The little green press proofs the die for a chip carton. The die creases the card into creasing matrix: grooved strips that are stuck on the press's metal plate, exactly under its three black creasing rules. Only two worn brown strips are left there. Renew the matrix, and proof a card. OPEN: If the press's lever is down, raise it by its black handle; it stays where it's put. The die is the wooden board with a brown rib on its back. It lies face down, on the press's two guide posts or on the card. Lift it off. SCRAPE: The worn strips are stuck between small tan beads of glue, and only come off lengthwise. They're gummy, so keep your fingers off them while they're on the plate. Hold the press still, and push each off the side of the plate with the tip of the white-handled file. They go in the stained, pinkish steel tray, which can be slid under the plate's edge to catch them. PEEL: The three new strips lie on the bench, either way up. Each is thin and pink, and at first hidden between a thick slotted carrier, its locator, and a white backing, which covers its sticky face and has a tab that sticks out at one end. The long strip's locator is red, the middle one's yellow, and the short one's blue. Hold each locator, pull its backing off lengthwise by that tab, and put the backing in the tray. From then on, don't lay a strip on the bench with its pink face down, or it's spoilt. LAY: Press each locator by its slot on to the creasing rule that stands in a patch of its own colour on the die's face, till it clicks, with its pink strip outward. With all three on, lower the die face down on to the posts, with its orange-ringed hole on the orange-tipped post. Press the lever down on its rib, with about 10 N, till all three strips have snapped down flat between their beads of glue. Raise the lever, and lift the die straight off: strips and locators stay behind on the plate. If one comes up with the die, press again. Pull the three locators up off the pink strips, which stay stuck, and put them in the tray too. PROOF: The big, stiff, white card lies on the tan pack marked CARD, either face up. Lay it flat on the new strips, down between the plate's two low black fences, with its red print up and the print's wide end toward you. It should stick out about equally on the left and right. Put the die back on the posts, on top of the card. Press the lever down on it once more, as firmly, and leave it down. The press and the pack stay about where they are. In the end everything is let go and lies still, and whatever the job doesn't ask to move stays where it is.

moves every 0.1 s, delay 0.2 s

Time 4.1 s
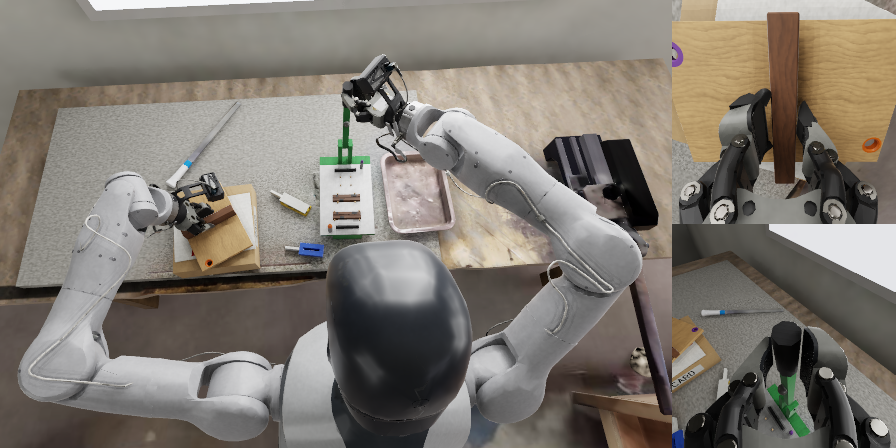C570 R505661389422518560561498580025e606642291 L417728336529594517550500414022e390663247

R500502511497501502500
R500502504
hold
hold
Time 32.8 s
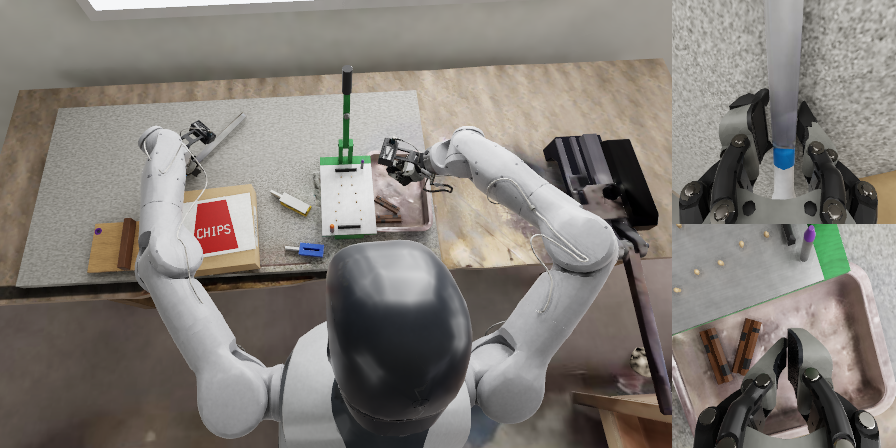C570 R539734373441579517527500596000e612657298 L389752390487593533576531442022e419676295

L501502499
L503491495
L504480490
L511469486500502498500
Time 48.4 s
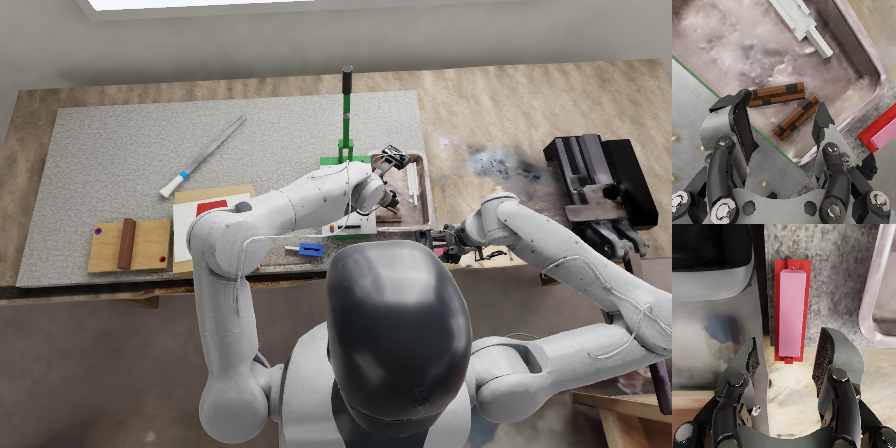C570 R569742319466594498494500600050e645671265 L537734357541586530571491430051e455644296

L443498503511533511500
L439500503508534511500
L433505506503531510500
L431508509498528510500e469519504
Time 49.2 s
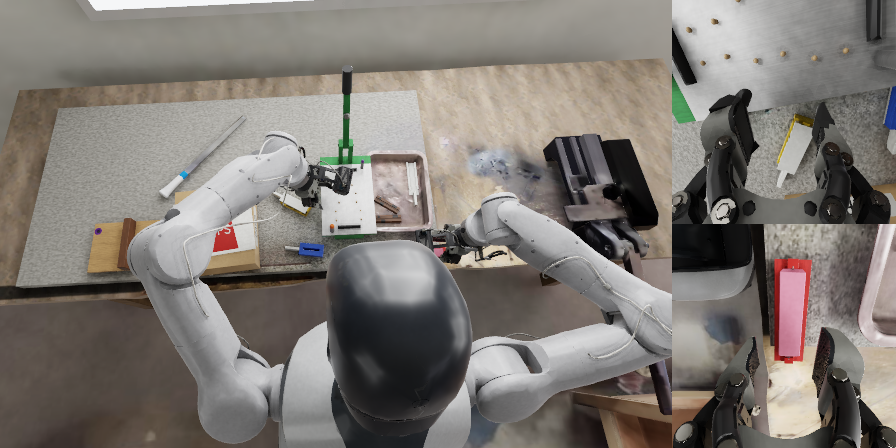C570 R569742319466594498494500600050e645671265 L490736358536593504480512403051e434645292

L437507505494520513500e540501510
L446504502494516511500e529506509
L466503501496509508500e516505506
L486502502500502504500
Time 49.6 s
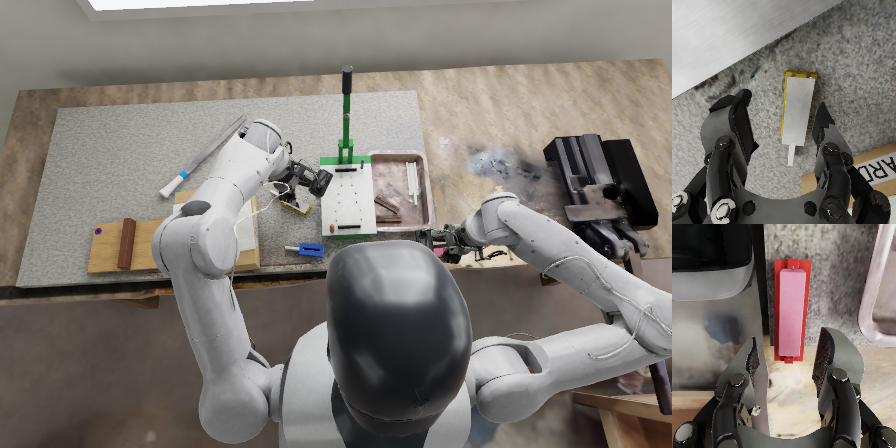C570 R569742319466594498494500600050e645671265 L475739359528596491457504410051e445644295

hold
hold
hold
hold
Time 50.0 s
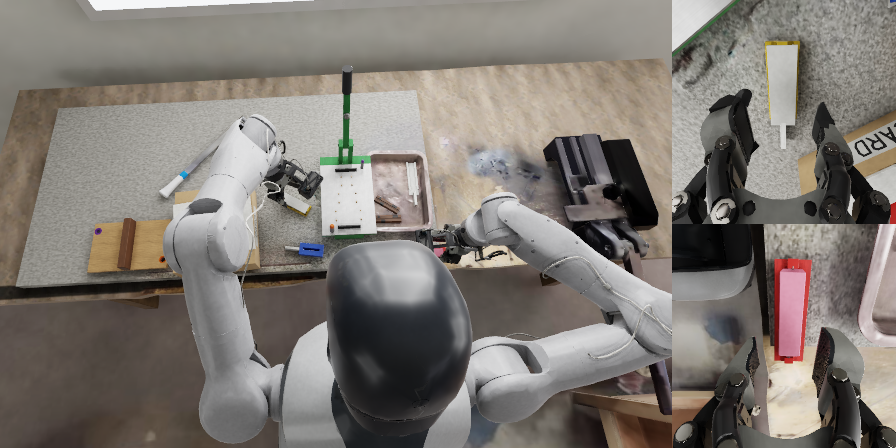C570 R569742319466594498494500600050e645671265 L469740359523597488452500412051e448646296

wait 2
L501509499
L503517498
L505525495
L507528495e518509507
L506522495e521507506
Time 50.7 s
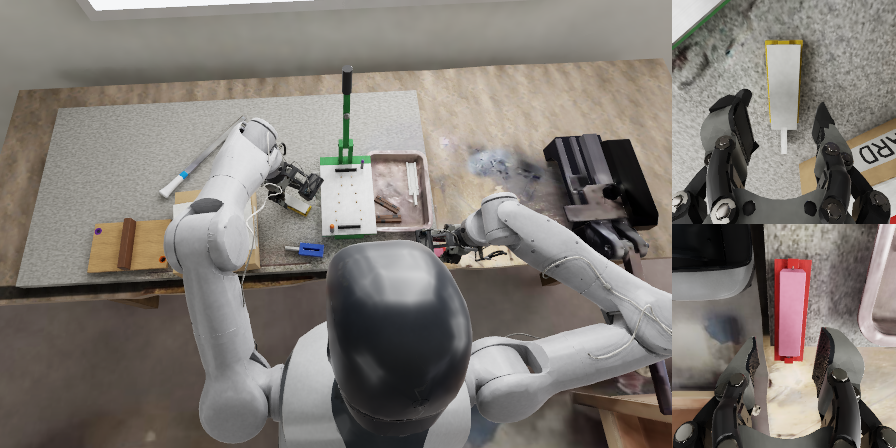C570 R569742319466594498494500600050e645671265 L469744360523597489453501412051e449647297

L501516496
L500507498499500501471
L501503499499500501470
L500501500500500500482e509500500
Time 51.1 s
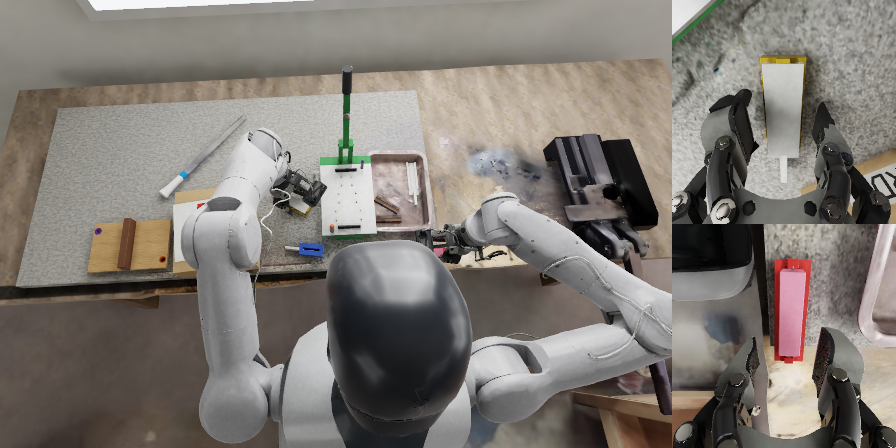C570 R569742319466594498494500600050e645671265 L471751358523597489452501412046e454649298

L500501499500500500488e508500500
L499501499499500501488
L500501499499500500488
hold
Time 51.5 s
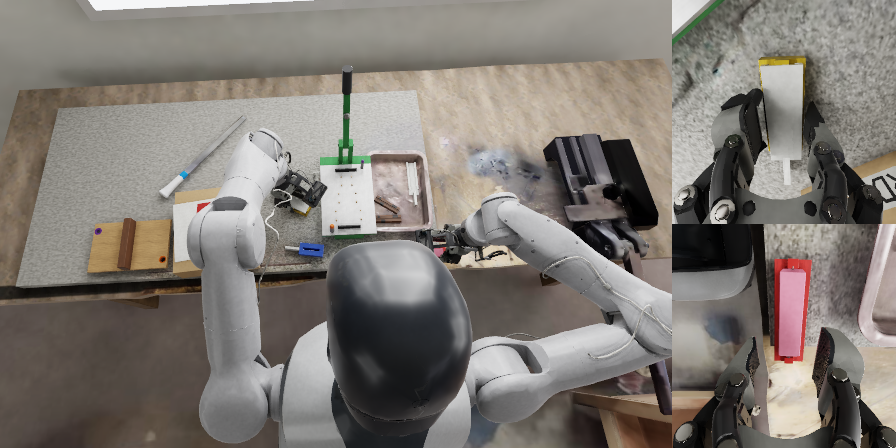C570 R569742319466594498494500600050e645671265 L471752359523597488453501412034e456649299

hold
hold
R490494500495505503484 L501489499
R481488501490510507484 L501477499
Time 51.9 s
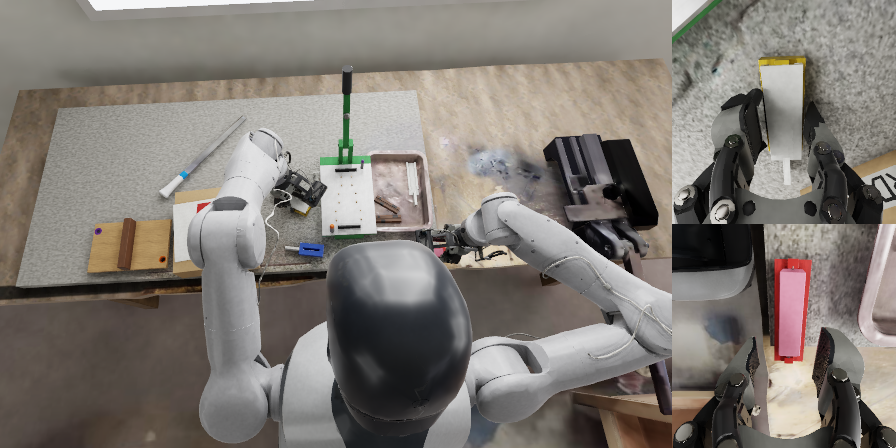C570 R569742319466594498494500600050e644670266 L471752359523597488453500412034e456649298

R468479504484518512489 L504469501501496494490
R456472505478524516500 L508469500501493488490
R454471506477525516500 L514474497501488481490e487485489
R454473506477525516500 L520478497501485475490e482487489
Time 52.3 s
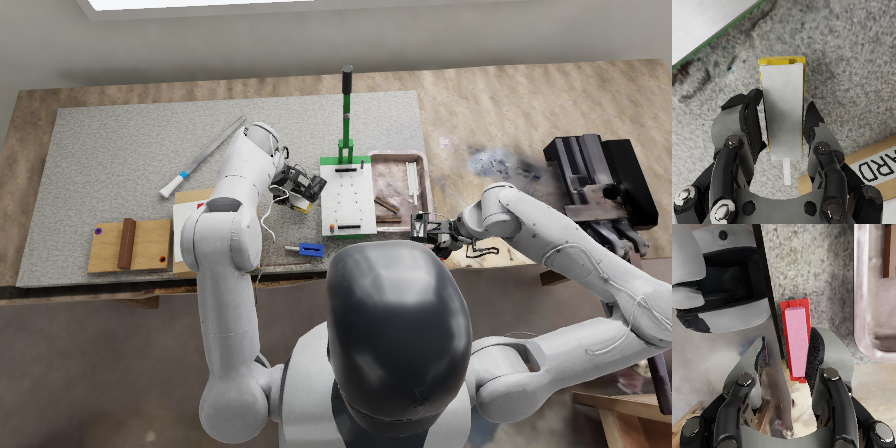C570 R558735319450586488514521597035e642666270 L473743358529595489456503410034e454645296

R453475504477524516500 L518480494500482471490
R453476504477524517500 L521477494500479467490
R453477503476524517500 L521476493497479466490
R453478501476524517500 L521476492494479466490
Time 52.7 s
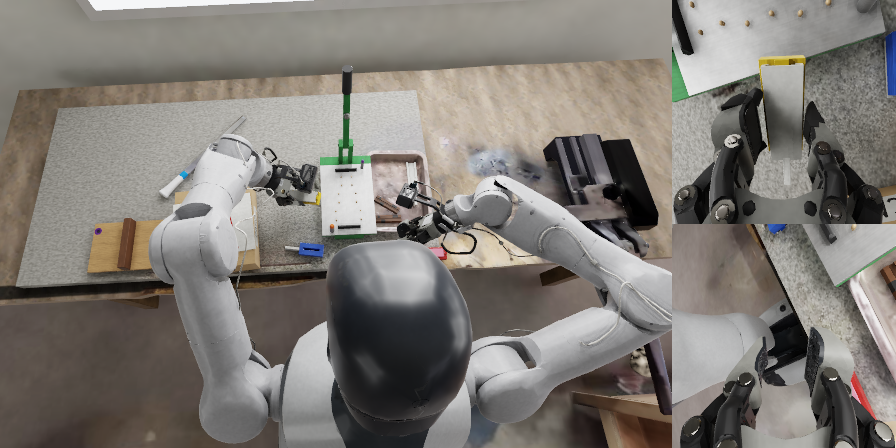C570 R538722321425564486537559572035e637662275 L481734357565576502483518403034e444640291

R452479500476524517500 L518477492488479468490
R452480499476524517500 L515478491482481470490e467511492
R452482498476523517500 L510481493475484474490e473511494
R452483497476523517500 L505484493470487477490
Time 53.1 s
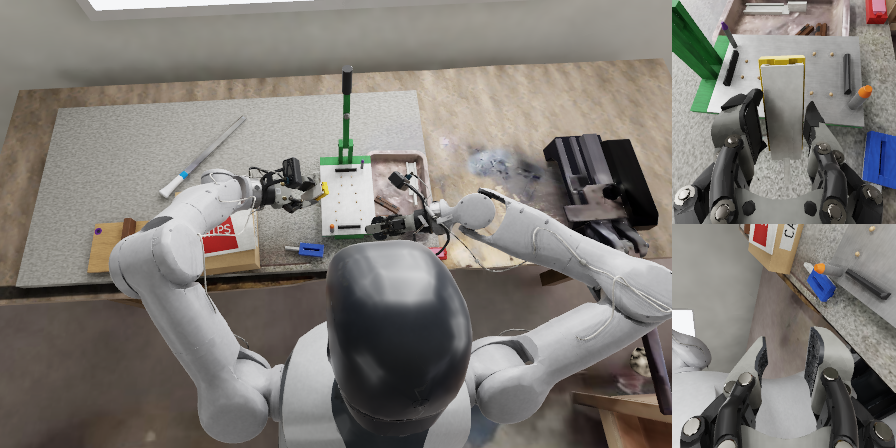C570 R518711325408538501537588529034e636664279 L489724355589539521521504402034e431641287

R456487496478520515500 L501486495467491481490
R459489494481517513500 L496490494464494484490
R471494494487511508500 L494492496464496486490e429547472
R480498491493505505500e488505515 L493481495457495480490e433550471
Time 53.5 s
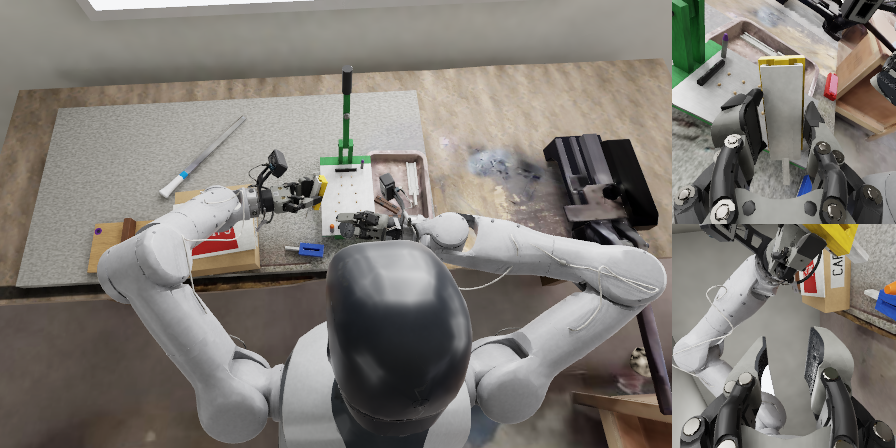C570 R500702327405519526516598487034e631665286 L491718352595521525532455417034e424645286

R490499495497502502500e495506508 L492475491450496476490e451539476
R495502494 L491471488445496473490e460534477
R498501497 L491468485441497470490e465532477
R499501498 L492466483440497468490e469529477
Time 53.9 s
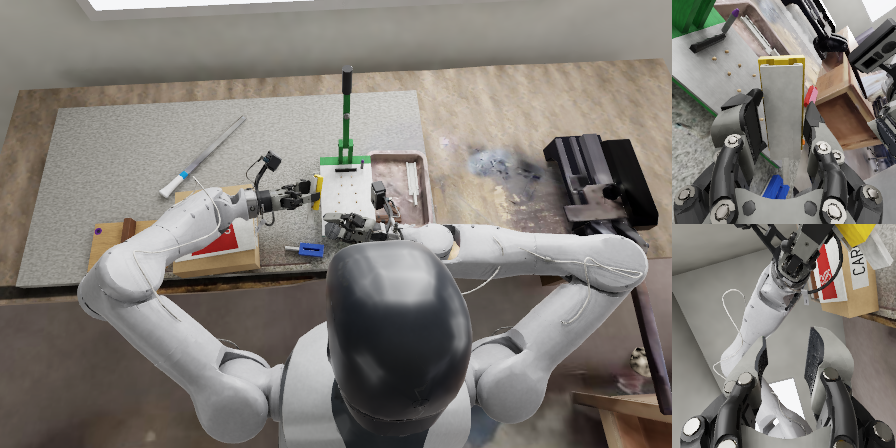C570 R494700326407515533508597477034e626666291 L489719353595519526531424443034e409655280

R499501498 L493466483446498469490e475523480
R499501498 L494470485456499473490e482517483
R499501498 L496482493475499484490
R499501498 L498493497487499493490
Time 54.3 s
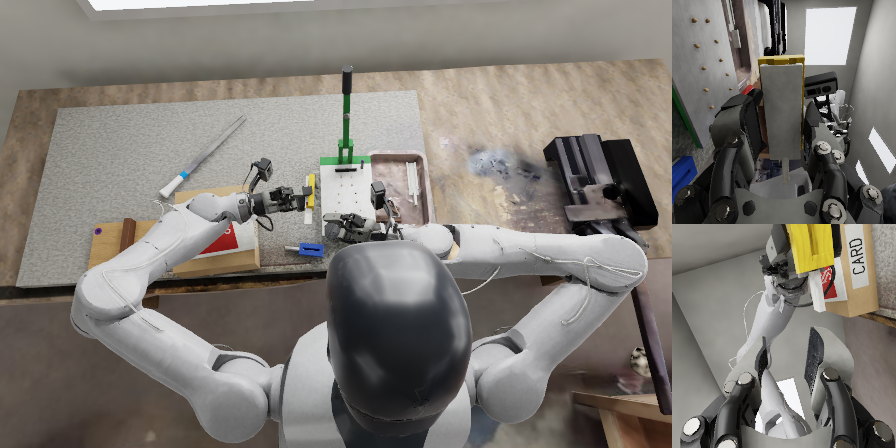C570 R494700326407516533508597477034e626666291 L486711348597505525503400506034e400663274

R499500498 L500497498494499497490
R499500498 L501497499
L501498500
L500498501
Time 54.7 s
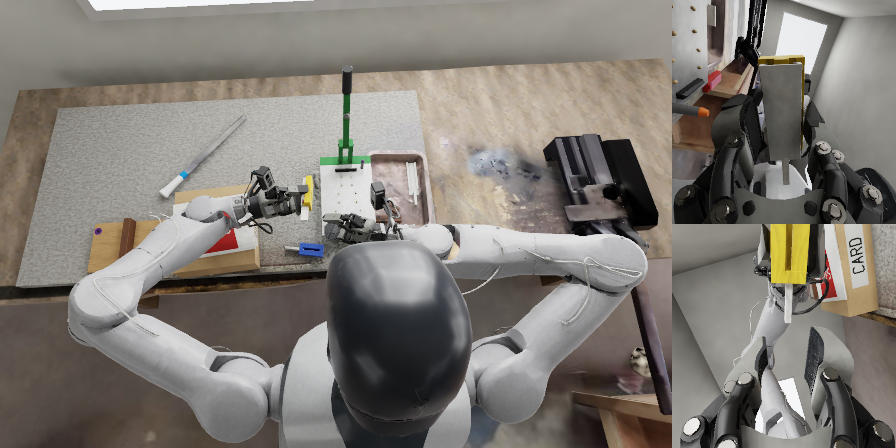C570 R493700326407516532508597477034e626666292 L485708347597499526492403525034e398665271

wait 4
R491501504498500500500
R483502507
R478503509499500500500
R476504509
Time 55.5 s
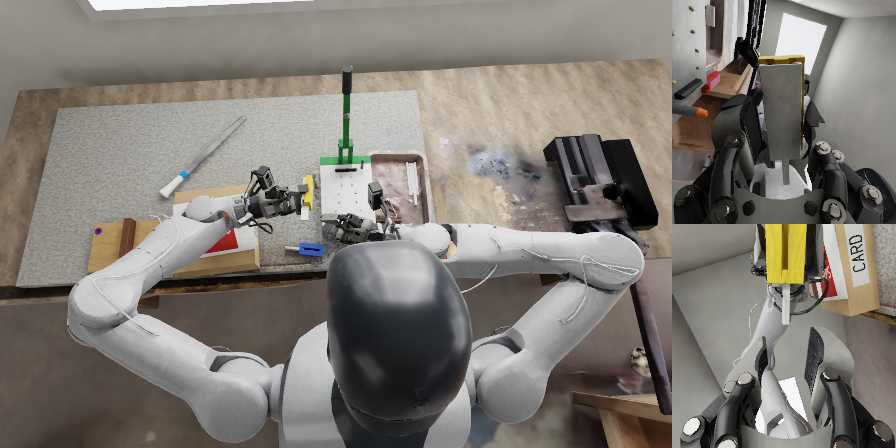C570 R491701326407516532508596475034e624666293 L485708347597499526492403524034e398665271

R480504507
R485503506
R492502504499500500466
R498500502499500500466
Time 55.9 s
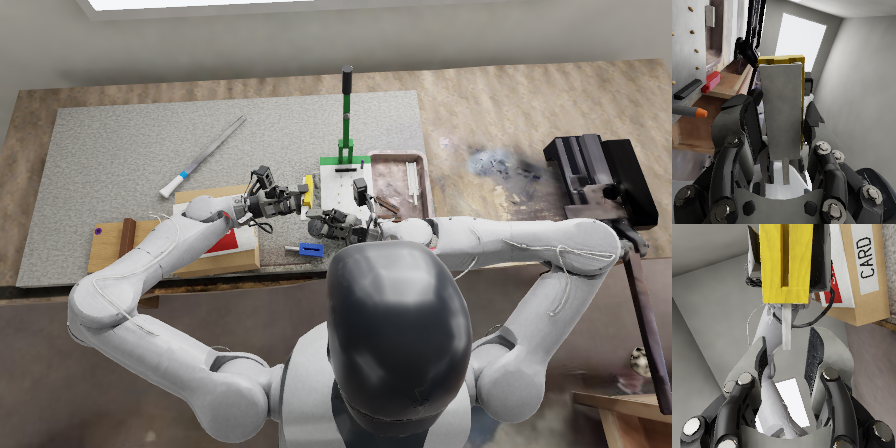C570 R483702329407516532508596474034e616666299 L485708347597499526492403524034e398665271

R500500501500500500480
R501500501500500500494
R501500501500501500494
R501500501500501500494
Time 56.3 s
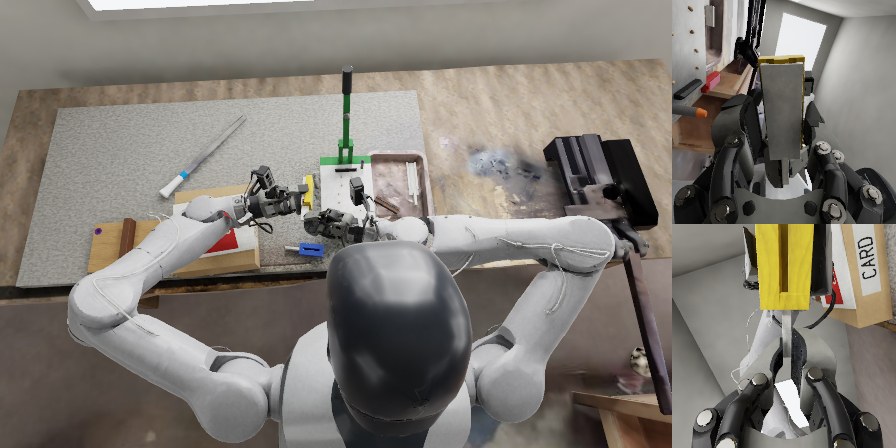C570 R481702329406517531508596474007e615666300 L485708347597499526492403524034e398665271

hold
hold
hold
hold
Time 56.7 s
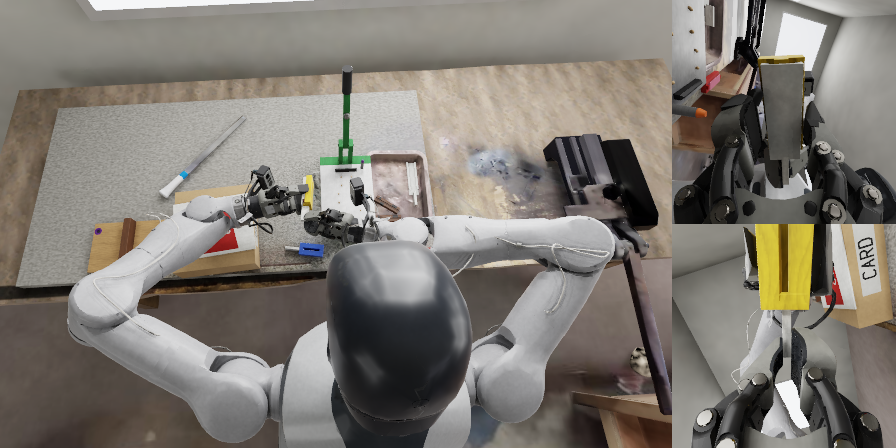C570 R481702329407517532508596474007e615666300 L486708347597499526492403524034e398665271

R500499499 L500501502
R500499496 L500501505
R500497490 L499503511
R499495483 L499505517
R499493476 L500507523
R499492472 L500509527
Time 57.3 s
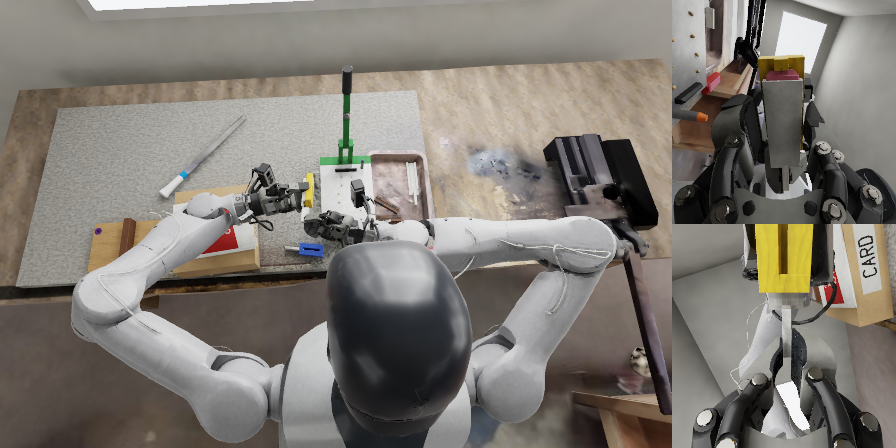C570 R482702327407517533508596474007e615665300 L486708350597498525492403524034e400665274

R499493475 L500508523
R499495481 L501507517
R500495491 L501505508
R500497497 L501503501
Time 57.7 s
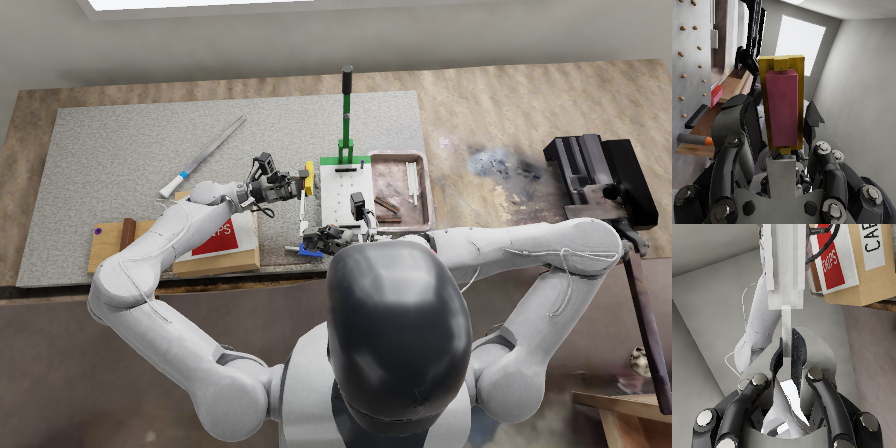C570 R481700319407517532509596473007e615663299 L485710358596498526492403524034e404668280

L501502499
L501502499
L501502499
L501502499
L501502499
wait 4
R511503504499499494494
R522505508499499488494
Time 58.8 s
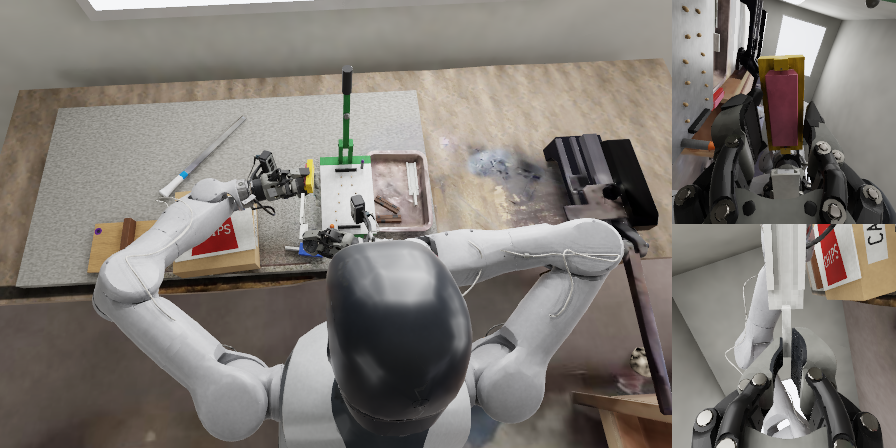C570 R481699317407517532508596473007e616662298 L486711360597498526492403524034e405669282

R541507519500501481494
R553512524499500475494
R557512532501500475494 L504499492505504504490
R555514535502500475494 L507499485510507508490
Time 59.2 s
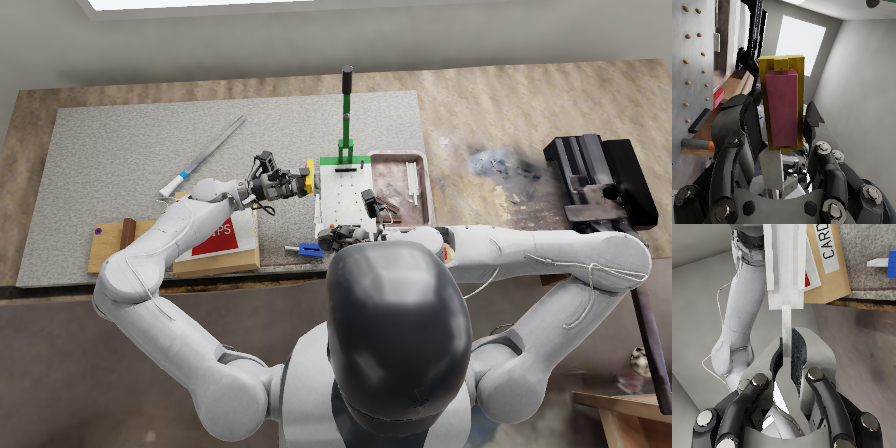C570 R493704320413540528532590472007e623659291 L486712360597499526492403524034e405668282

R552519537503499475494 L513495475519511513490
R549521538504497476494 L517495466526514518490
R545527540504496477494 L519493463528516519490
R542530540505495478494 L519493463528516519490
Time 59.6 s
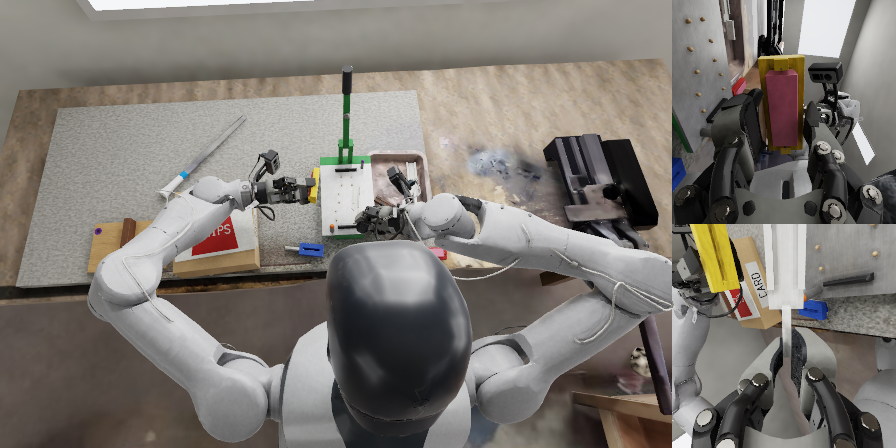C570 R515712333433569527565573477007e628654283 L490712352599510514510401504034e406663281

R541533540505495478494 L519497464528517519490
R540534540505495478494 L519500465527518520490e506473487
R538534538505494479494e473487515 L519507469525519520490e508477491
R536533536504494479494e472489516 L520508472525520519490
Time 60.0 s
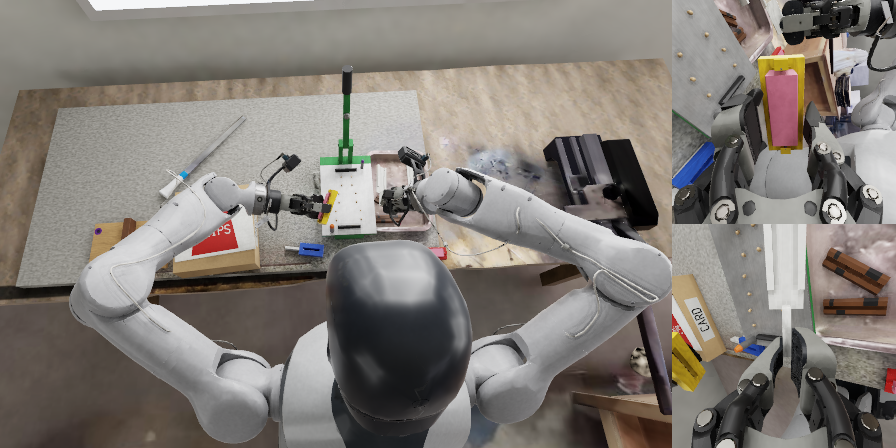C570 R533724350455584530586550489007e623651286 L497712337593537499534415459034e409650277

R531528530503496482494 L520517475524520521490
R522524523503496487494 L520523477522521522490
R514529512501498492494 L519530480520522523490
R507534504500499496494 L519535483519523524490
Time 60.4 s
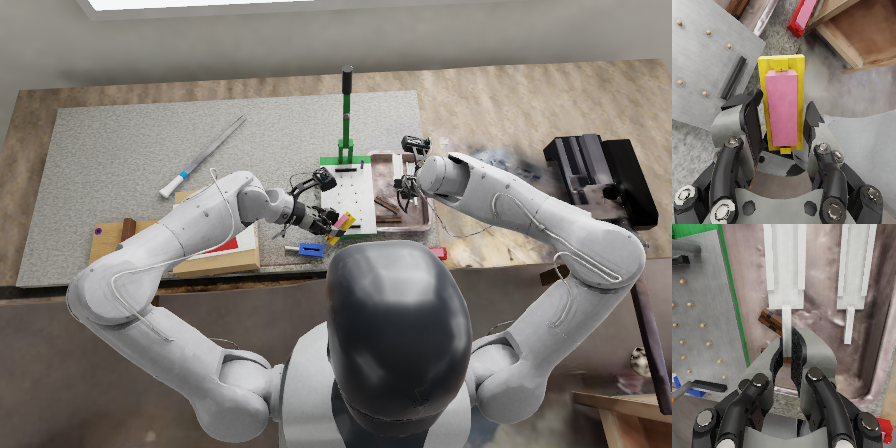C570 R546735364476591534597526499007e614648291 L505719326574566493538449423034e416640276

R503530500 L518537485518522523490
R501523498 L518538486517522523490e548491516
R500512499 L515534488514518519490e543497515
R500506499 L513530488510515515490
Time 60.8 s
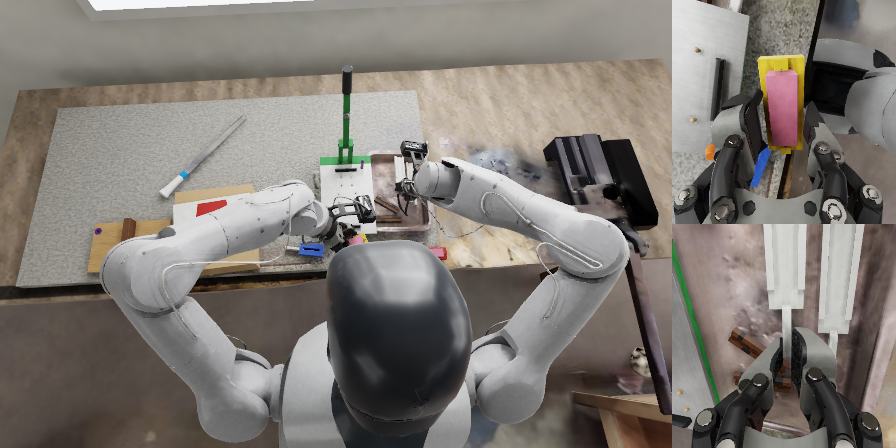C570 R549745366480592534598521500007e611651295 L512734321544590496522485404034e434633281

R500502500 L507529493505508509490
R500502500 L503529496502504504490
R500502500 L500522499
R500502499 L500515499
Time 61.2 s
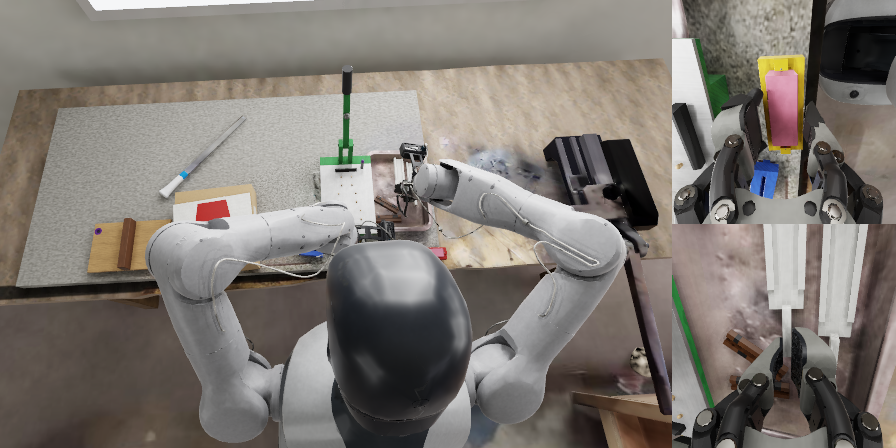C570 R549747366480592534598521500007e611652296 L516747317526597502506500400034e448633286

R500502499 L500507501
R500502499 L499502501
R500502499
R500502499
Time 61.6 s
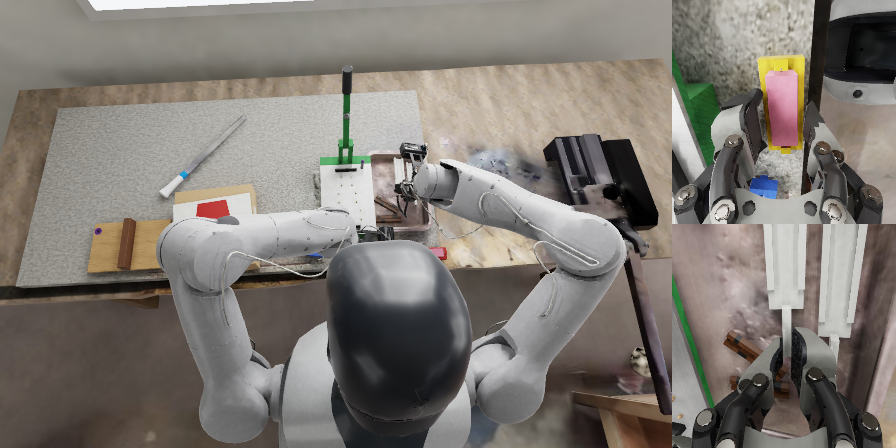C570 R549747366480592534598521500007e611652296 L516751317525597502505500400034e450636289

R500502499
R500502499
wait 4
R500500500500500500518 L499501501500499500518
R500500500500500500518 L499501501500499500518
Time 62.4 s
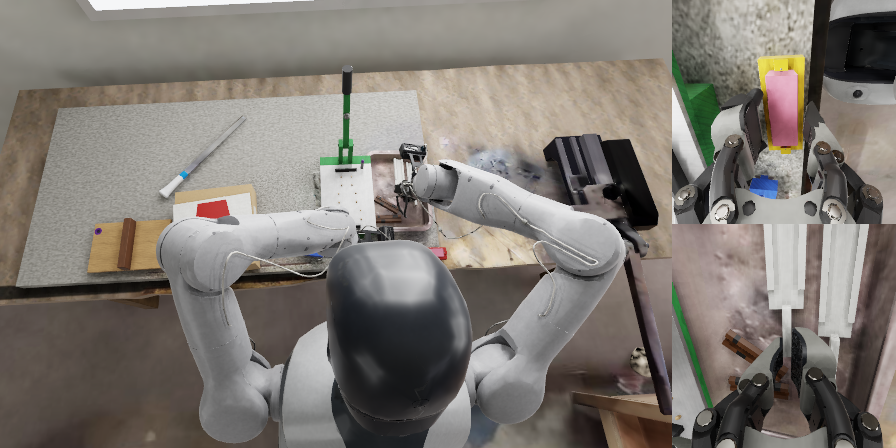C570 R549748366480592534598521501007e611652296 L516751317525597502505500400034e450636289

R500500500500500500514 L500500500500500499513
hold
R503488496 L497490500
R505477492 L494480500
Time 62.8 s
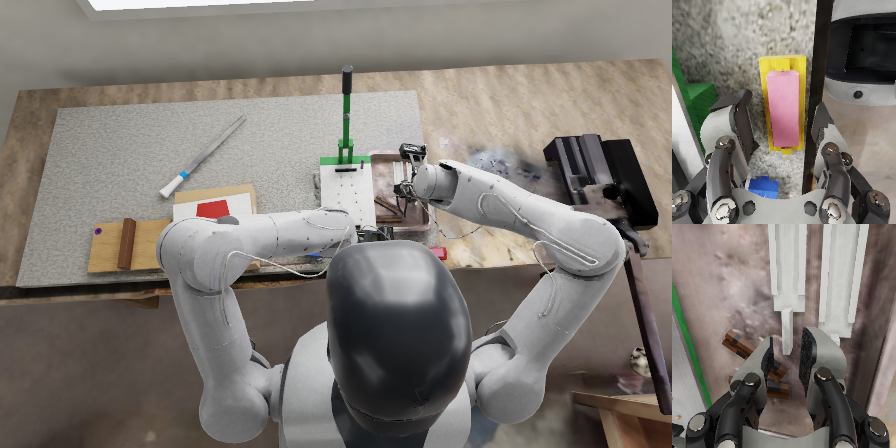C570 R549748366480592534598521501023e611652296 L516752317526597502505501400050e450635289

R505473494 L488474501501498500481
R505478495 L483473500502498500481
R503487497 L469479500505496499489
R501494500 L457485500508494498500
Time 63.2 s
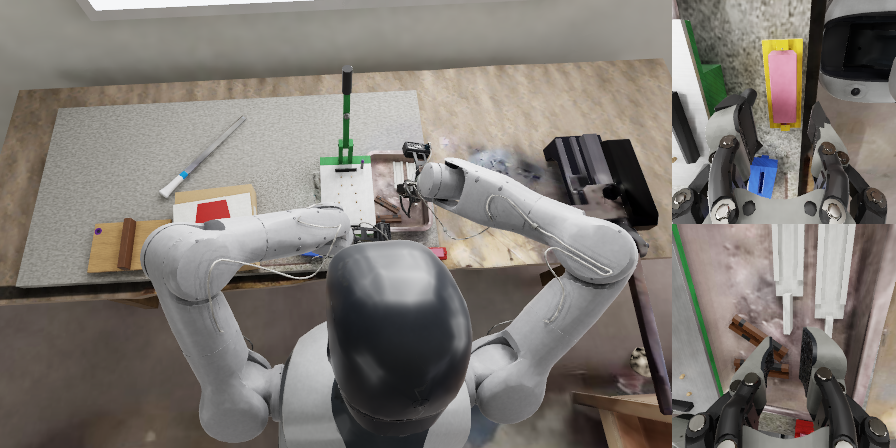C570 R550741363480592534598520501023e613649292 L513744317526597502506501400039e444632284

L447489500507495499500
L442490502506497499500e443506466
L441496509501504499500e446517476
L443501514495510500500
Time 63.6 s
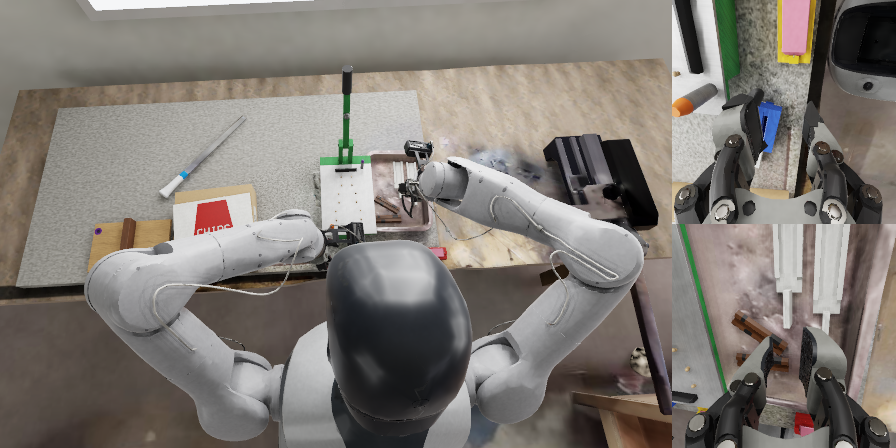C570 R551739363480592534598520501023e614648291 L494739317526596513512511401033e429629273

L450503520494510501500
L458505519493510501500
L472505514495507501500
L483503511498503500500
